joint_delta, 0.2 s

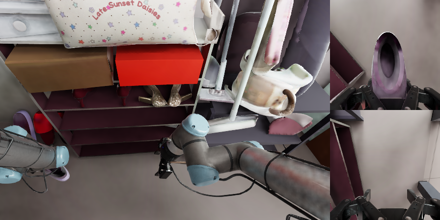R joints 95 -87 136 -142 -69 -82, 369 -35 429, 1 37 -93, -100 3 0, 87. L joints 97 -51 122 -164 -88 -43, 487 501 244, 5 4 -100, -77 64 -1, 74. Camera 87 0 1134, 62 -11 -77, -10 -99 6

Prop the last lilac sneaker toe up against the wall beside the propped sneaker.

R500500500499500500501 L588575447353545708459
